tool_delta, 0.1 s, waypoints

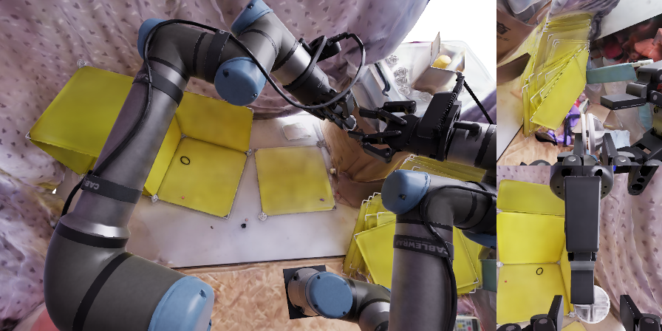R 274 454 322, -67 50 55, 49 -26 83, 54. L 250 462 329, 78 55 -30, 39 -79 -47, 19. Camera 1098, 5 91 42, 100 -5 0

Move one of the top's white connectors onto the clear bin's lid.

R500500514500500501450 L500501500501501500481
